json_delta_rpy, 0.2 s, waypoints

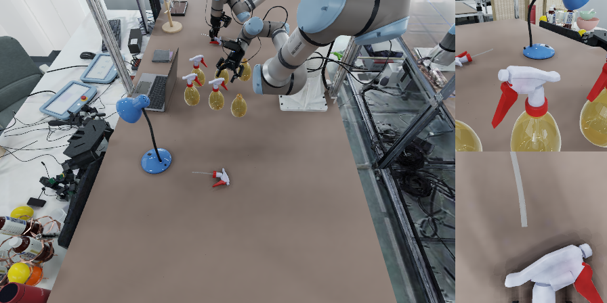R 530 -558 15, 14 -4 -99, 36 93 1, 49. L 433 26 128, 43 73 -53, 86 -51 0, 88. Camera 368 1117 1009, 3 -58 -82, -100 -3 -1

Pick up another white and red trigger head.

{"right": {"position": {"x": 0.1, "y": 0.0, "z": 3.5}}, "left": {"position": {"x": -0.1, "y": 0.1, "z": 0.2}, "rotation": {"roll": 0.1, "pitch": 0.0, "yaw": 0.0}}}
